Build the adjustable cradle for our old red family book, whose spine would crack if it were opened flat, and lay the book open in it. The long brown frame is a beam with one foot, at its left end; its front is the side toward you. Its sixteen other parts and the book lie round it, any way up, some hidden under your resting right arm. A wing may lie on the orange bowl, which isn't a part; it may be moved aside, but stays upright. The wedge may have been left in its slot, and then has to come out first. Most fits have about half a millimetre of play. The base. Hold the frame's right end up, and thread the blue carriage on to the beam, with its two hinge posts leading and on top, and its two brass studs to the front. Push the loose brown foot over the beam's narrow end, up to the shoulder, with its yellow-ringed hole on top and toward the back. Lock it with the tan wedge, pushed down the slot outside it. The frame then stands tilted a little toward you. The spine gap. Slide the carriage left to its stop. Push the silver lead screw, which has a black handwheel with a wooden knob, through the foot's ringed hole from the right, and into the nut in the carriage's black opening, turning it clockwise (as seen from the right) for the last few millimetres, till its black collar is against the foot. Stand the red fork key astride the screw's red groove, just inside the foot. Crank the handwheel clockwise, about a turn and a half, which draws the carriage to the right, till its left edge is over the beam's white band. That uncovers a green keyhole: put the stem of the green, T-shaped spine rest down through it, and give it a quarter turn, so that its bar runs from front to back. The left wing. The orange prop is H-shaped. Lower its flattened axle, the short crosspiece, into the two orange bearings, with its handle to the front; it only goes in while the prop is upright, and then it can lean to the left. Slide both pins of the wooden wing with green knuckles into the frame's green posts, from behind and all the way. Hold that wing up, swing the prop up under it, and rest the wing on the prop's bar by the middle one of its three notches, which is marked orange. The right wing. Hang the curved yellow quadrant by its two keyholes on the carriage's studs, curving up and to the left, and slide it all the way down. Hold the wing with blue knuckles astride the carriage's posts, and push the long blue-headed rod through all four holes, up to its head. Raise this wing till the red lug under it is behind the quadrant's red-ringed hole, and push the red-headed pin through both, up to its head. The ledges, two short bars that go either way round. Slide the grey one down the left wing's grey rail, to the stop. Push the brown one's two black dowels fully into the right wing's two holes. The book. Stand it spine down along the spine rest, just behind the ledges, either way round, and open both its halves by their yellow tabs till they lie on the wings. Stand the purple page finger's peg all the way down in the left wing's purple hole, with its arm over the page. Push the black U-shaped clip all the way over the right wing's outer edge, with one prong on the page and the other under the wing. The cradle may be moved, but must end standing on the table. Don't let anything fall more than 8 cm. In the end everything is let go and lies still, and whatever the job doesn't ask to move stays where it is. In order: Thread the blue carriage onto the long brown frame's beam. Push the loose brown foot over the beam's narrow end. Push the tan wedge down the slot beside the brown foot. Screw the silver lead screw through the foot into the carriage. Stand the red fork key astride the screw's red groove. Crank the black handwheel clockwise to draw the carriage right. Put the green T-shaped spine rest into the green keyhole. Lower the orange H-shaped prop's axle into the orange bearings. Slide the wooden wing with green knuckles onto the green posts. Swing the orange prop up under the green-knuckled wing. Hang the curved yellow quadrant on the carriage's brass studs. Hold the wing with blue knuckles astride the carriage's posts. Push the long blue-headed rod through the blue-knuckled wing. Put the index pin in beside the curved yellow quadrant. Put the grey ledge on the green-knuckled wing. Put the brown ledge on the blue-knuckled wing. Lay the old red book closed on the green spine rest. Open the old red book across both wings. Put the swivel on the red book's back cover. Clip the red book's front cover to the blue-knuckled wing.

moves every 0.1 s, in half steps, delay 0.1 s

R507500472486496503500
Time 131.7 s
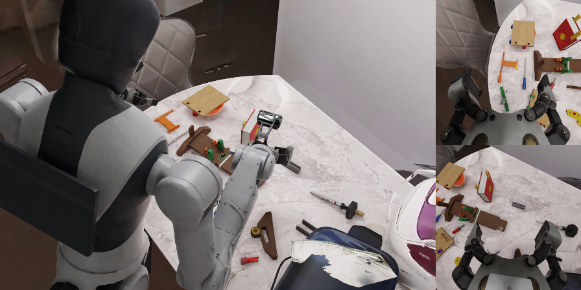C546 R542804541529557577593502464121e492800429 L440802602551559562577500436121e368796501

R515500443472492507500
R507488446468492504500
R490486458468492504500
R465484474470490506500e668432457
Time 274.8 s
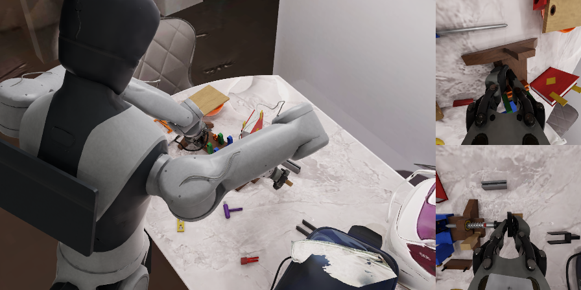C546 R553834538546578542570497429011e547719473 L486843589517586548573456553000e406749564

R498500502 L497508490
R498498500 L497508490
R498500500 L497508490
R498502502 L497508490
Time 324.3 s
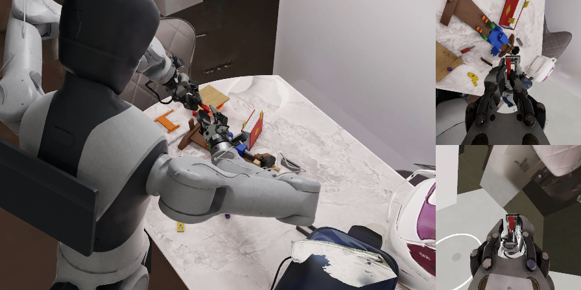C546 R492787572473480594421561491027e548759455 L487784568560579508579439509004e375704570

R511510451500500498512
R507508440499500484507
R501498440502500470500
R500486454504500464500e515476451
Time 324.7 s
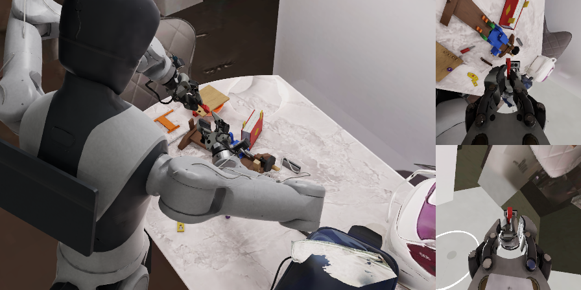C546 R493788563471481594427568492039e550757450 L487784568560579508579439509004e375704570

R500486466504500464500e512480453
R507486472504502466500
R509490474504502464500
R513490477508504462500
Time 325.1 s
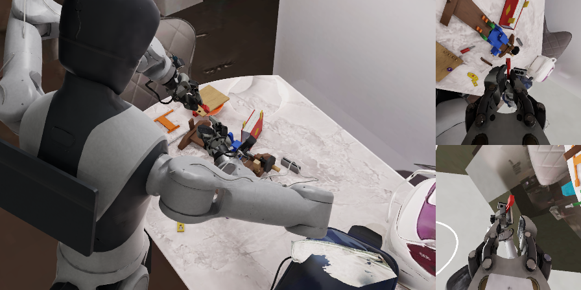C546 R492786556467486593448585494039e552753442 L487784568560579508579439509004e375704570

R515492481508504464500
R517494483508504466500e502492464
R519494485508504464500e500496462
R525496487510506465500
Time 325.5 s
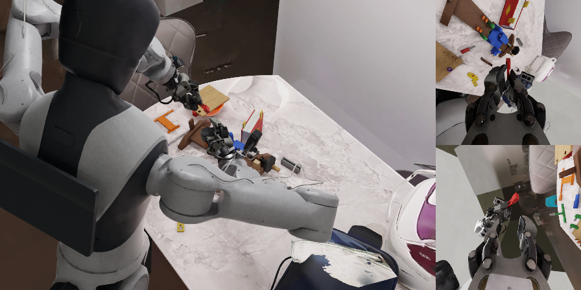C546 R494785552465489593474597501039e553749437 L487784568560579508579439509004e375704570

R525494487512504465500
R525494489512504465500 L505506484497506486497
R528492491512506465500 L508512466495514472497
R526492491512504465500 L500526456493518472497
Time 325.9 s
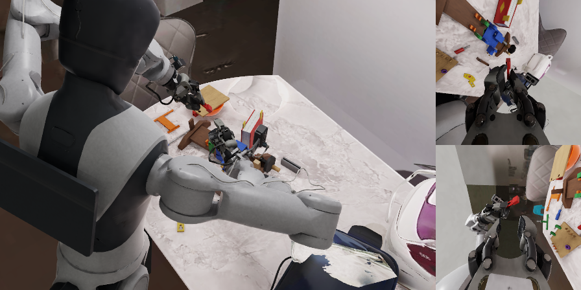C546 R499784549465490593500599511039e553747432 L489783566567574505574433506004e373706570

R526490491514504465500 L500528456493516472497
R528488493516504465500 L500526456492516470497
R530488492516504467500 L498526454492518470497
R530486492518504467500 L498528456493518472497
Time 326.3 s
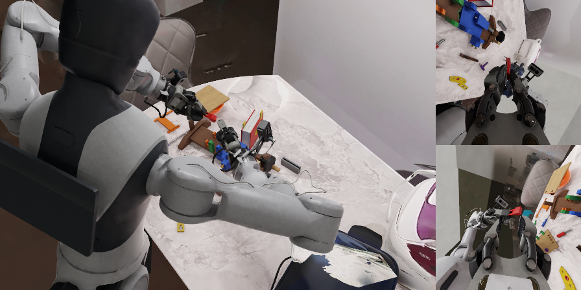C546 R503782547463489592525594522039e553745428 L491785557583555493555417500004e368714571

R528486491518502467500 L500528456493516472497
R523486489518500467500 L502530460493516472497e496562502
R523482487520500467500 L500530460493516472497e500566502
R519482485522500469500e495502478 L502526462492514470497
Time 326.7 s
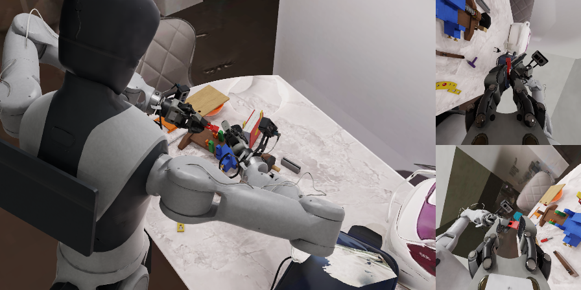C546 R506780544459485590547582534039e553744425 L492788547592534479534406498004e367725572

R517482483522498469500e495502480 L504526458492516470497
R513488479521496471500 L504528456492518470497
R511490477521494471500 L504528458494518470497
R507492476521492471500 L506528458495516472497
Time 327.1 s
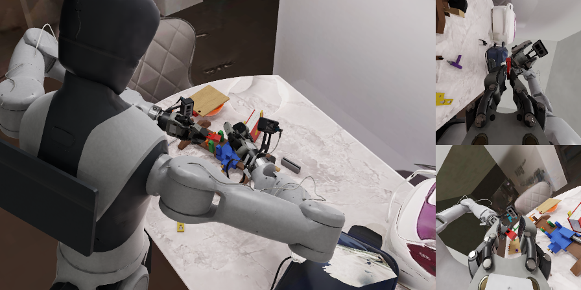C546 R508776540452481586562562548039e552743422 L493790539594509466510401500004e371737571

R507494474521492471500 L506526458495516472497
R505498474523490473500 L506526456494518470497
R503502472521488473500 L506526458494518470497e526592467
R500512470519486473500 L505522476497510484497e502572470
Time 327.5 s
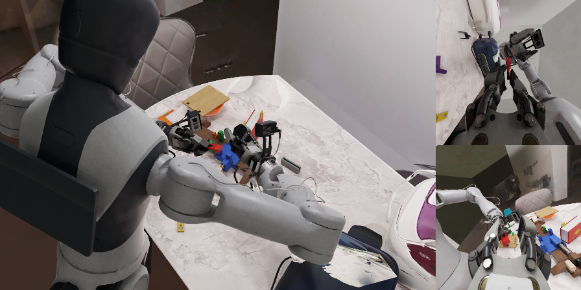C546 R508776534441479578568539562039e552743421 L494793530588487454487401504004e378749569

R502516468519482475500 L504512498
R504526468519480475500
R502532470517480475500 L498504500
R504544470515478477500 L498506498e481522487
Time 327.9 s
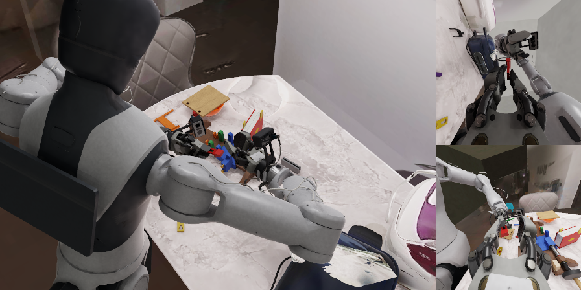C546 R507780527427482566564516576039e552744422 L495794528586482452482402506004e378757566

R509548472513476479500 L500504498e479526485
R507532486505486488500
R502526494503490490500
R497530490505486490500
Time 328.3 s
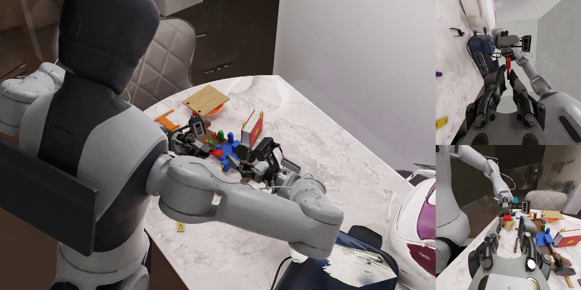C546 R508789522417488554554502584039e553746426 L495795528586482452482402506004e376760564

R500530492506488492500 Le485516491
R498524494504490494500 Le483518489
R498514496502494496500
R492504502
